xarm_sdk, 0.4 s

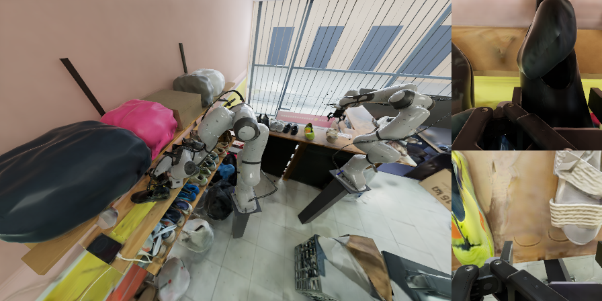R 539 -693 216, 0 0 -100, -64 -77 0, 89. L 100 1032 238, 40 67 -63, 86 -51 1, 75. Camera -481 698 968, 72 -13 -69, -18 -98 0
right.set_servo_cartesian([538.7, -692.8, 215.9, -179.8, 0.1, -39.7])
right.set_gripper_position(850)
left.set_servo_cartesian([99.6, 1032.0, 237.9, 179.3, -51.0, 60.0])
left.set_gripper_position(723)

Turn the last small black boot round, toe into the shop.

right.set_servo_cartesian([538.8, -692.6, 215.9, -179.8, 0.1, -39.7])
left.set_servo_cartesian([75.5, 993.2, 273.4, 179.4, -51.7, 60.5])
